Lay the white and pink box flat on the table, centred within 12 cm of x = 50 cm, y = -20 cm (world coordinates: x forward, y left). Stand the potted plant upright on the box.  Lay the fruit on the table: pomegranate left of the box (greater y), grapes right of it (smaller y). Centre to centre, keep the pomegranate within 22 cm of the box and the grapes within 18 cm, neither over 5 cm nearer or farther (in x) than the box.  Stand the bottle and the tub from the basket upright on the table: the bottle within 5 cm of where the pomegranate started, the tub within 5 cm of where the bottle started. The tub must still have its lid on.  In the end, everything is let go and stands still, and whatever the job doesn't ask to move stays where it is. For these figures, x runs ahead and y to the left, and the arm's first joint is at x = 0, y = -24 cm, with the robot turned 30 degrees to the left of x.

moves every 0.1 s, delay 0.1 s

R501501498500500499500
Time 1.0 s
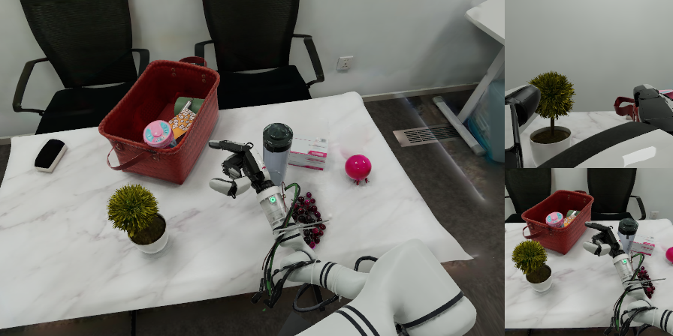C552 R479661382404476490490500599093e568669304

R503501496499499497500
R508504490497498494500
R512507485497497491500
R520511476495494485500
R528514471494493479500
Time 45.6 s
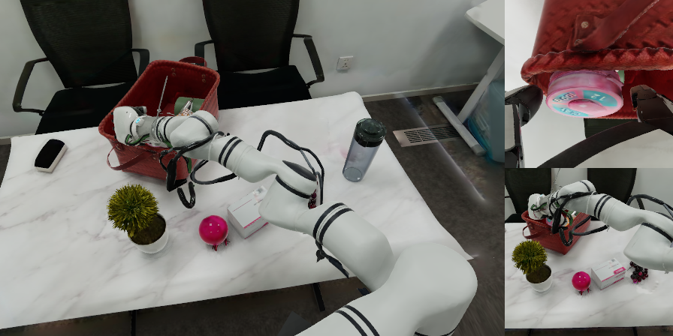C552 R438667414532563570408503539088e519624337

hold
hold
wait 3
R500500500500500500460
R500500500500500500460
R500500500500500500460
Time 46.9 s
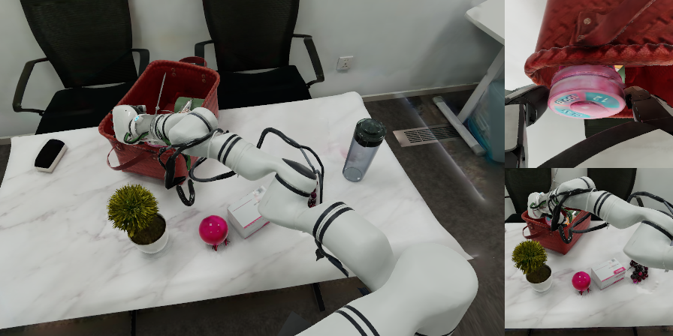C552 R438664413532564570408504539074e518621337

R499438503
R500435503
R499446502
R500459502
R500479500
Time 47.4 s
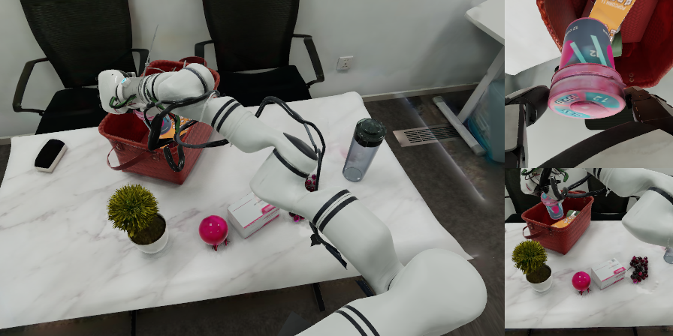C552 R438640414532564570408503539074e516607337

R500490500
R500497500
hold
hold
hold
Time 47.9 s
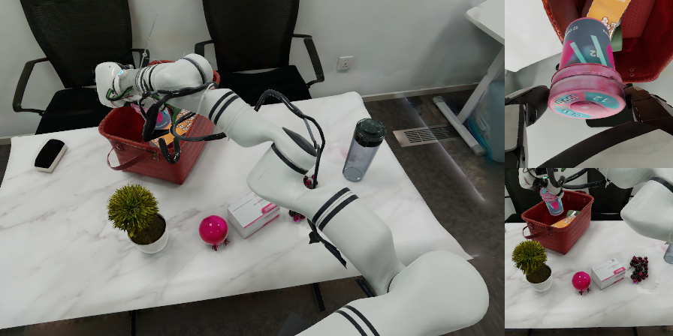C552 R438637414532564570408503539074e515603336

hold
hold
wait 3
R509496504500498500490
R518491507499496500490
R540490514498494500490
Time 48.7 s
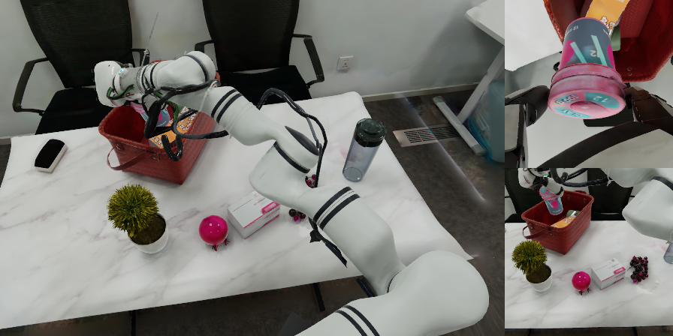C552 R439635414530564571407503536074e518604338

R557491517496493500490
R572501516496493500490
R578511513496493500490
R579525506496492498490
R578533503495494498490
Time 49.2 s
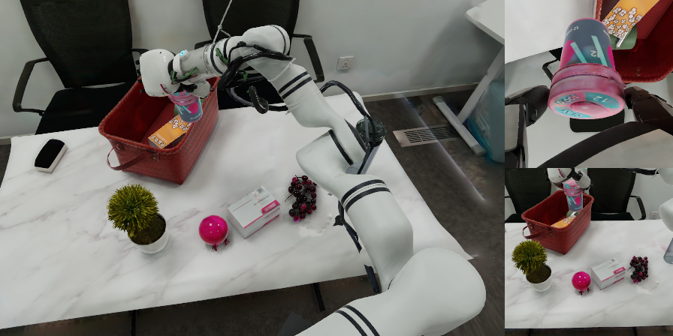C552 R464633417515568571402502519074e540611348

R573542498495495498490
R569547496495496498490
R565553493495497497490
R562556492495498497490
R557561489495498497490
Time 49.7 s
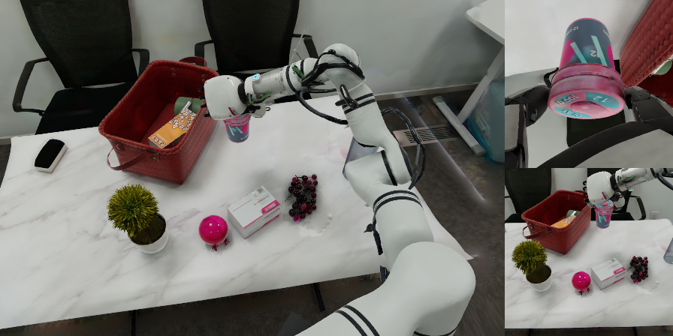C552 R494650414507573568400503508074e563624347

R554564488495498497490
R546567487494498497490
R539568487494499497490
R525556490495500498490
R514543494496501499490
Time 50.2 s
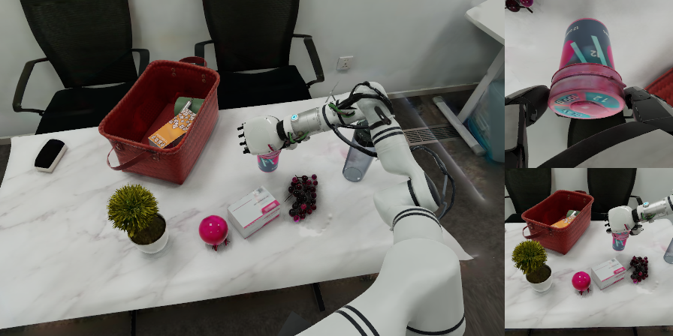C552 R513677410505576565400505502074e576636340

R504526498
R501517498
R500512498
R500511499
R500508499
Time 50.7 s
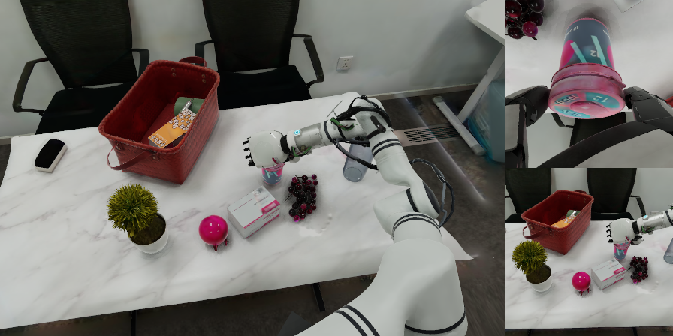C552 R515687409506577564400506502074e577639338

R500504499
R501502499
hold
hold
R500500500500500500522
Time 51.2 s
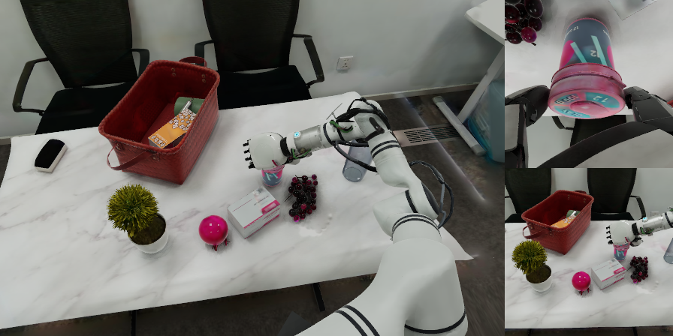C552 R515689409506577563400505502074e577640337

R500500500500500500522
R500500500500500500520
R501500500500500500512
R501500500500500500508
R501500499500500499506
